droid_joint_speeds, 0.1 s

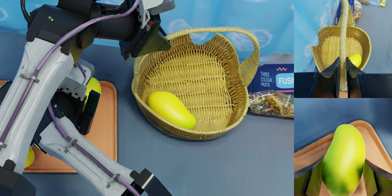R joints 57 151 136 -60 49 72, 384 174 34, 72 -26 -64, -35 -94 -1, 66. L joints -13 115 114 -45 53 32, 448 0 254, 23 -87 -44, -94 -31 12, 9. Camera 58 -21 1047, 33 5 -94, 14 -99 0

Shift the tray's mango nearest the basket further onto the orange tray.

[0.00, 0.01, 0.02, -0.01, 0.00, 0.01, 0.63, 0.00, 0.00, 0.00, 0.00, 0.00, 0.00, 1.00]
